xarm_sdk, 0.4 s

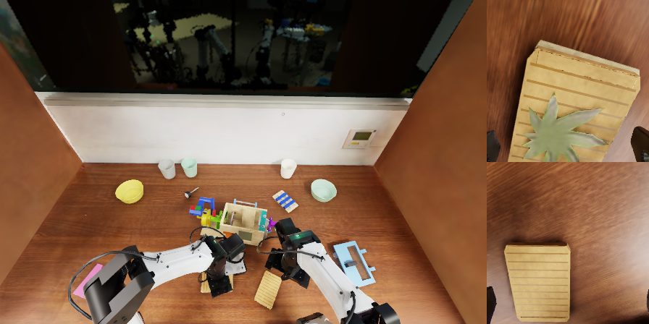R 180 -202 83, 0 1 -100, -45 -89 0, 93. L 176 30 36, -1 -2 -100, -94 -33 2, 84. Camera -57 -32 886, 69 -3 -73, -1 -100 3
right.set_servo_cartesian([179.6, -202.4, 83.4, -179.8, 0.2, -27.0])
right.set_gripper_position(843)
left.set_servo_cartesian([176.0, 29.5, 35.9, 179.1, -0.9, -70.7])
left.set_gripper_position(760)

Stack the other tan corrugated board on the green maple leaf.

right.set_servo_cartesian([179.8, -202.4, 83.4, -179.8, 0.2, -27.0])
right.set_gripper_position(849)
left.set_servo_cartesian([188.9, 33.3, 87.1, 181.2, -5.3, -67.4])
left.set_gripper_position(763)
